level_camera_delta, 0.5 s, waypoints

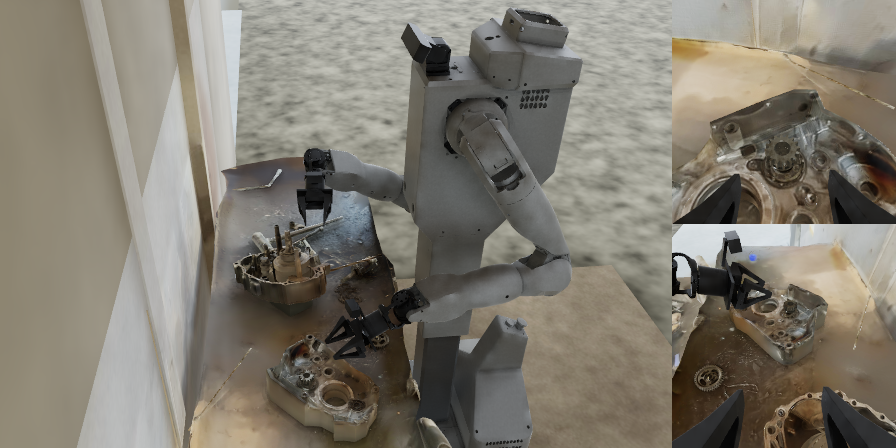R -59 1025 1510, 2 38 -93, -100 0 -2, 48. L -6 1174 1168, -87 35 -34, -36 0 93, 53. Camera 1319, 0 56 83, 100 0 0

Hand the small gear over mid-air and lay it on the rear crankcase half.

done
